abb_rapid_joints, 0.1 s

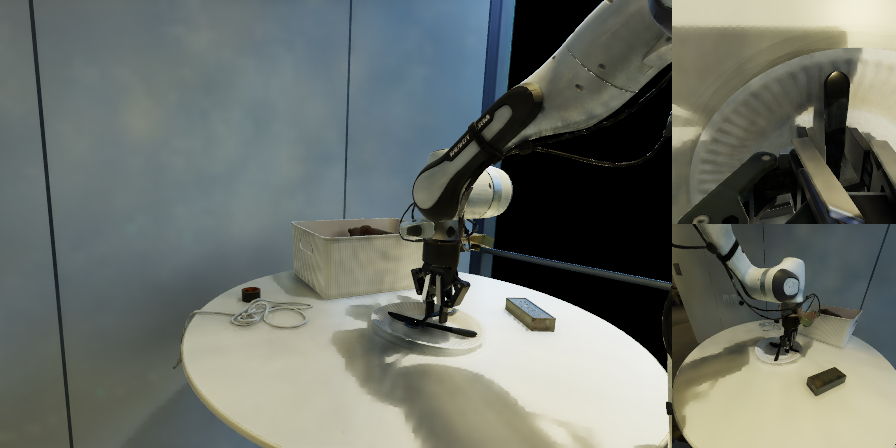R joints 19 -7 -41 -138 -7 133 -101, 447 -178 18, 0 0 -100, -100 10 0, 32. Camera 29 492 322, 74 -66 -15, -66 -75 2
MoveAbsJ [19.2,-6.9,-40.6,-137.7,-7.1,133.0,-101.2], vmax, fine, tool0;
g_MoveTo 32.1;

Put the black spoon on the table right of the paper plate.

MoveAbsJ [19.2,-6.9,-40.6,-137.7,-7.1,132.9,-101.2], vmax, fine, tool0;
g_MoveTo 29.2;
